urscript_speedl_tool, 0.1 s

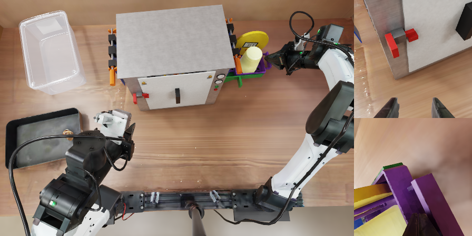R 342 678 449, -57 66 49, 53 75 -39, 0. L -142 552 149, 26 58 77, 94 1 -33, 26. Camera 783, -1 96 30, 100 1 0

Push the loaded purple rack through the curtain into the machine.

speedl(in_tool([-0.022, -0.021, 0.022, 0.02, 0.05, -0.02]), a=5) # right
rq_move(255) # right
speedl(in_tool([0.000, 0.000, 0.000, 0.00, 0.00, 0.00]), a=5) # left
rq_move(186) # left
